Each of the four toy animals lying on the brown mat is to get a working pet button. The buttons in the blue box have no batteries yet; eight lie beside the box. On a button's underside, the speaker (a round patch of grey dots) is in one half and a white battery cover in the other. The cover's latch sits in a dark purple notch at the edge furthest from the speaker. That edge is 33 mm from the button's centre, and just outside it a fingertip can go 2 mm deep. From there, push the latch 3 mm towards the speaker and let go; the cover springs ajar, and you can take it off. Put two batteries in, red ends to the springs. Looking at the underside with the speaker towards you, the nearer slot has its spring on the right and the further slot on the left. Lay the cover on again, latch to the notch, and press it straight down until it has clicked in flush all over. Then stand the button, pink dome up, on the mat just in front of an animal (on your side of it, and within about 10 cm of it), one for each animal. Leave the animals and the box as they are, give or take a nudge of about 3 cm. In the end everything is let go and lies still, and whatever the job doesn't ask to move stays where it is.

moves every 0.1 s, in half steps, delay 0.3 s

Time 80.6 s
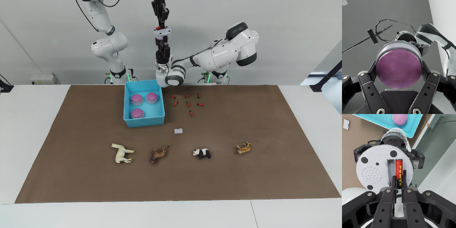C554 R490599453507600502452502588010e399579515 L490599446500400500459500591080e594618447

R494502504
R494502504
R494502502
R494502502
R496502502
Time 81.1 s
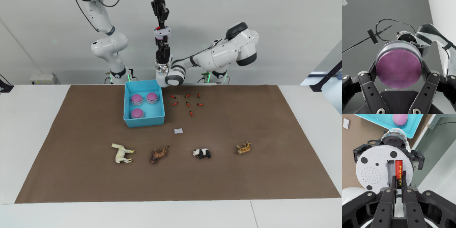C554 R490599453507600502450502587010e399579516 L490599447500400500459500591080e594617447

R496502502
R496502502
R496502502
hold
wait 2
R498502502502500500514
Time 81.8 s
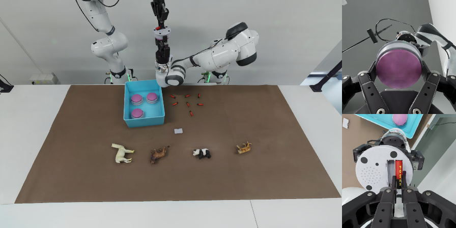C554 R490599453507600502449502586010e399579516 L490599447500400500459500591080e594617447

R498502502502500500507
R498502502502500500507
hold
R508498502 L496500500
R510498502 L494500500
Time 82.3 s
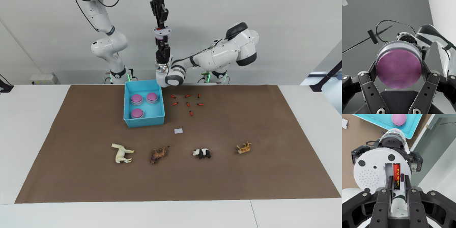C554 R488600453506600503450501586017e399579516 L491599446501400500459499591080e594617447

R510498502 L494500500
R510498502 L494500500
R508498500 L494500500
R508498500 L494500500
R508498498 L494500500
R508476496 L494500500
